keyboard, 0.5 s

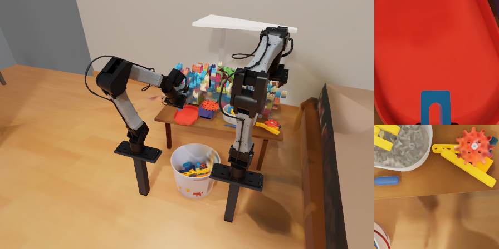R 338 395 877, 16 88 45, 94 0 -34, 98. L -36 601 1032, 29 81 51, 87 0 -50, 14. Camera 998, 0 57 82, 100 0 0

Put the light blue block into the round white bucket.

L> d27 f36 s55 e11 j3 x14
